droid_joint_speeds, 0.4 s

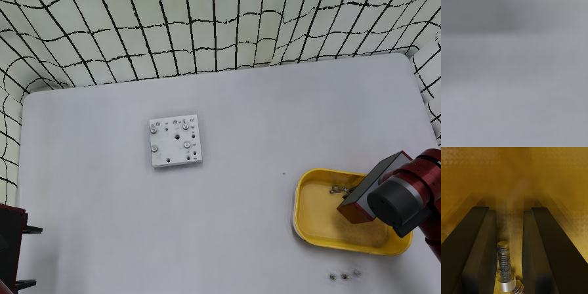R joints 148 -117 75 38 -1 -100 -9, 462 -222 17, 0 0 -100, -64 77 0, 11. L joints -123 -117 79 -106 39 130 -67, 378 433 132, 0 0 -100, 100 -2 0, 78. Camera 376 111 720, 30 -5 -95, -7 -100 3

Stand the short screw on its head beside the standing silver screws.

[-0.01, 0.05, -0.13, 0.01, 0.13, 0.01, 0.05, 1.00, 0.00, 0.00, 0.00, 0.00, 0.00, 0.00, 0.00, 0.01]
